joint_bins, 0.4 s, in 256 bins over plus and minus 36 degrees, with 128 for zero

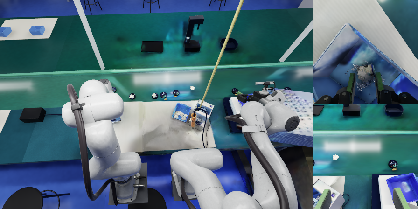R joints 3 -57 -57 -152 -1 154 -53, 352 -547 390, 84 1 -55, 1 -100 0, 86. L joints 5 13 8 -140 8 148 -135, 453 322 52, -10 8 -99, 60 80 1, 29. Camera -178 6 1176, 52 -3 -85, -6 -100 0

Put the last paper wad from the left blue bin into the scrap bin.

128 128 128 128 128 128 128 255 129 131 128 127 128 132 128 130
